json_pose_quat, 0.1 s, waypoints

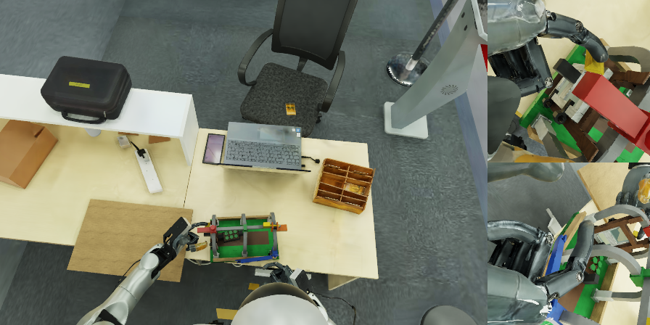R 239 -32 177, 2 99 11, 99 0 -13, 39, tips 26 105 128, 18 150 137, 2 107 74, -19 110 78, -39 109 74. L 374 184 133, -6 -98 -17, -82 -5 57, 87, tips 55 -87 126, 69 -183 122, 28 -105 68, 7 -114 72, -12 -119 68. Camera 74 43 1320, 46 1 -89, 5 -100 1
{"right": {"position": [0.239, -0.032, 0.177], "rotation": [0.556, -0.505, -0.435, -0.497], "gripper": 0.039, "thumb": [0.026, 0.105, 0.128], "index": [0.018, 0.150, 0.137], "middle": [0.002, 0.107, 0.074], "ring": [-0.019, 0.110, 0.078], "little": [-0.039, 0.109, 0.074]}, "left": {"position": [0.374, 0.184, 0.133], "rotation": [0.583, 0.668, -0.370, 0.277], "gripper": 0.087, "thumb": [0.055, -0.087, 0.126], "index": [0.069, -0.183, 0.122], "middle": [0.028, -0.105, 0.068], "ring": [0.007, -0.114, 0.072], "little": [-0.012, -0.119, 0.068]}}

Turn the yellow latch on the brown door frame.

{"right": {"rotation": [0.556, -0.504, -0.436, -0.496], "gripper": 0.040, "thumb": [0.026, 0.107, 0.127], "index": [0.018, 0.149, 0.137]}, "left": {"position": [0.370, 0.185, 0.130], "rotation": [0.585, 0.670, -0.364, 0.276], "gripper": 0.092, "thumb": [0.055, -0.088, 0.126]}}
